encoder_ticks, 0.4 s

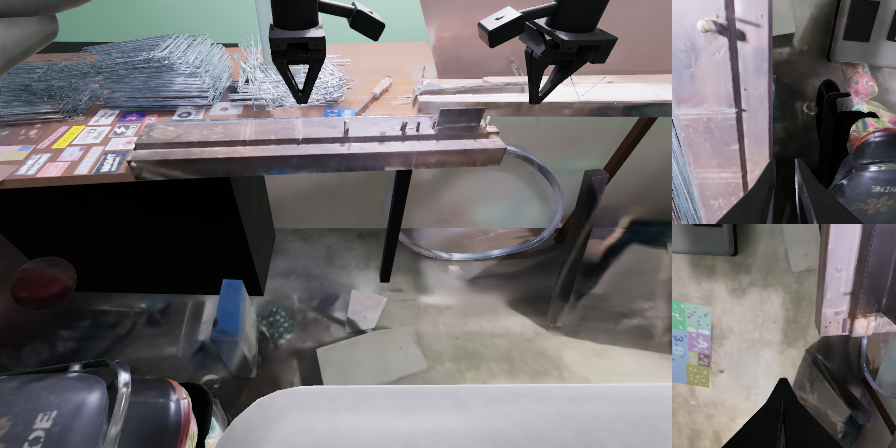R joints -76 57 -49 -101 -6 30 -99, 526 -235 154, 0 0 -100, 100 5 0, 0. L joints -86 36 -59 -96 -7 55 -98, 531 105 156, 1 0 -100, -100 -10 -1, 12. Torso joints 699. Base. Camera 64 59 369, 70 -1 -72, -1 -100 0
1188,2698,1486,903,1974,2385,919,0,1075,2462,1378,957,1971,2679,929,12,699,0,0,2048

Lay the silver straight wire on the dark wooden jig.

1188,2698,1486,903,1974,2385,919,0,1075,2462,1378,957,1971,2679,929,12,699,20,-3,2048
